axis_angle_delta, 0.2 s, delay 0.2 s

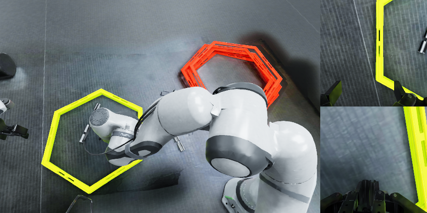R 420 155 37, 1 1 -100, -51 -86 -1, 24. L 545 532 205, 0 0 -100, -30 -95 0, 88. Camera 122 43 925, 43 -16 -89, -35 -94 0

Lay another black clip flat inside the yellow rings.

right position: 0.4 0.7 -1.9; rotation: -0.17 0.13 -0.98 1.6; gripper: 0.0
left gripper: 8.8
